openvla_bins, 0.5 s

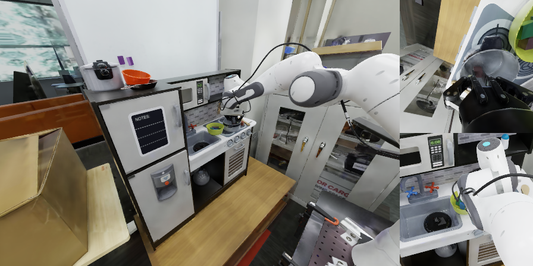R 248 -67 1024, 22 73 64, -89 -12 44, 24. Camera 479, -5 -88 -48

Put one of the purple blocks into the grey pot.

128 128 128 127 128 128 112
